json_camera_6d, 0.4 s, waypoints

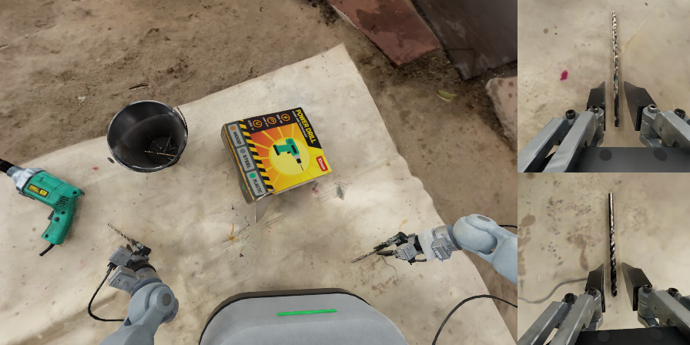R 445 291 843, -54 41 74, -43 -88 18, 21. L -429 238 757, -60 -26 76, 60 -77 22, 21. Camera 852, 12 -18 -98
{"right": {"position": [0.445, 0.291, 0.843], "rotation": [-0.723, 0.225, -0.653, -0.434, -0.884, 0.175], "gripper": 0.021}, "left": {"position": [-0.429, 0.238, 0.757], "rotation": [-0.527, -0.584, -0.618, 0.601, -0.770, 0.215], "gripper": 0.021}}

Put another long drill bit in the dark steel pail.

{"right": {"position": [0.444, 0.293, 0.848], "rotation": [-0.731, 0.221, -0.645, -0.426, -0.886, 0.180], "gripper": 0.021}, "left": {"position": [-0.427, 0.238, 0.761], "rotation": [-0.527, -0.586, -0.615, 0.603, -0.768, 0.215], "gripper": 0.020}}
